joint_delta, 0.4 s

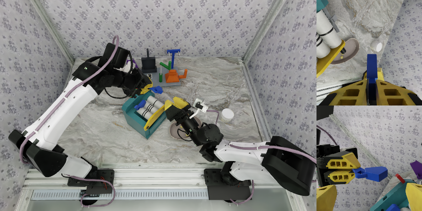R joints 54 71 15 74 16 40, 240 -55 282, 76 58 30, 59 -44 -67, 74. L joints -34 86 93 -56 26 -69, 288 36 314, 27 -68 -68, 35 -59 73, 7. Camera -112 -3 855, 50 1 -86, 0 -100 -1

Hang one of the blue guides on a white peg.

R503501501500500501499 L480517524498532425493
